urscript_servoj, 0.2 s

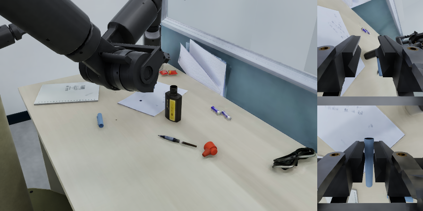R joints -46 99 69 -73 21 103 55, 482 -58 89, 10 27 -96, -41 -86 -29, 11. L joints -77 -115 97 -115 -40 61 6, 470 77 116, 60 -77 -22, -25 -45 86, 22. Camera 64 -815 511, 44 75 -50, 86 -51 0
servoj([-0.8111, 1.7290, 1.1970, -1.2673, 0.3663, 1.8009, 0.9565]) # right
rq_move(220) # right
servoj([-1.3391, -2.0103, 1.7004, -2.0087, -0.7065, 1.0632, 0.0964]) # left
rq_move(183) # left

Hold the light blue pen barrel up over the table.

servoj([-0.7489, 1.7587, 1.3445, -1.0855, 0.3273, 1.6835, 1.1540]) # right
rq_move(255) # right
servoj([-1.3230, -2.0032, 1.8381, -1.9047, -0.6749, 0.8536, -0.0376]) # left
rq_move(181) # left
